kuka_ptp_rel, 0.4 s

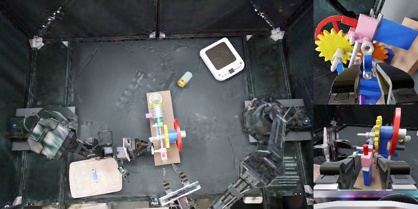R joints 46 47 -23 -68 107 -56, -188 -22 153, 91 35 -22, 35 -93 -5, 29. L joints -29 28 53 -35 -83 77, -100 49 94, 9 -100 0, -34 -4 -94, 11. Camera -158 24 1053, 23 -1 -97, -4 -100 0

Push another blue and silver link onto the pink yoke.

R: GRIP(29.6)
L: PTP_REL {A1 1.04, A2 0.22, A3 -1.32, A4 0.94, A5 1.01, A6 0.78}
L: GRIP(0.0)
